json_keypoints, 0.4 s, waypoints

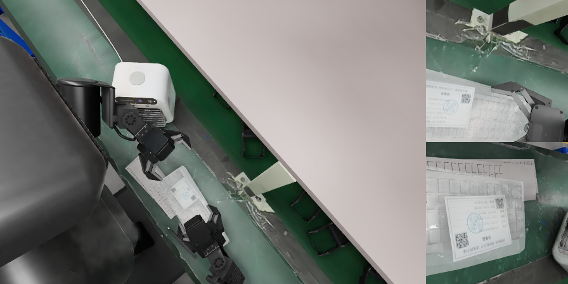R 135 -110 81, 5 70 -71, 100 -8 -1, 88. L 186 25 160, 12 -65 -75, -98 -17 -1, 107. Camera 191 -128 841, 17 21 -96, 78 -63 0
{"right": {"points": [129.5, -194.1, 165.9, 81.3, -105.7, 81.1, 189.4, -114.3, 80.0]}, "left": {"points": [172.0, 102.6, 250.8, 124.0, 14.2, 159.7, 248.7, 36.1, 160.7]}}

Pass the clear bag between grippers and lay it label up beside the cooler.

{"right": {"points": [139.1, -154.4, 176.6, 85.3, -71.2, 92.0, 186.9, -67.7, 91.9]}, "left": {"points": [136.9, 86.7, 224.1, 78.5, 9.7, 129.0, 204.9, 17.2, 129.4]}}
